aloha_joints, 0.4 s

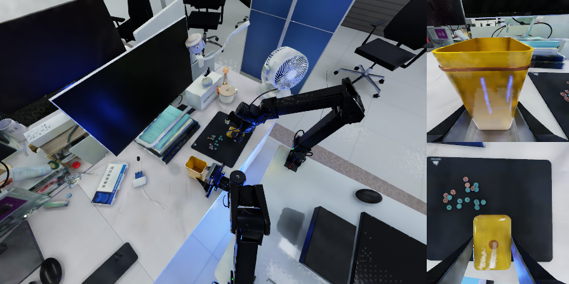R joints 15 79 49 -32 5 11, 314 -234 60, 42 2 -91, 5 -100 0, 60. L joints -59 127 44 71 -64 -11, 343 39 38, 98 11 -15, 11 -99 0, 58. Camera 153 222 735, 29 -44 -85, -83 -55 0
[-1.023, 2.218, 0.762, 1.246, -1.114, -0.200, 0.66, 0.263, 1.386, 0.851, -0.565, 0.088, 0.197, 0.68]

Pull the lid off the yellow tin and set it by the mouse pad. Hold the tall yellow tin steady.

[-1.021, 2.226, 0.758, 1.232, -1.104, -0.205, 0.20, 0.193, 1.398, 0.737, -0.421, 0.056, 0.127, 0.22]
